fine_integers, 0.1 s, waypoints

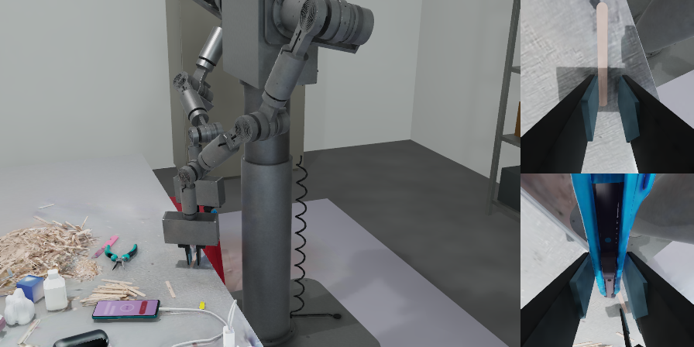R 198 -75 65, -6 3 -100, -69 72 6, 28. L 270 63 19, -8 -16 -98, -88 48 0, 19. Base. Camera 714 1633 874, -36 -87 -34, -92 38 0
19777,-7495,6547,11553,-28746,-798,2807,27019,6348,1918,15261,-25630,1417,1862,0,0,0

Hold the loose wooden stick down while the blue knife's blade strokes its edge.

19747,-7493,6536,11454,-28786,-787,0,27081,6096,1945,15355,-25591,1374,1830,-9,0,-15
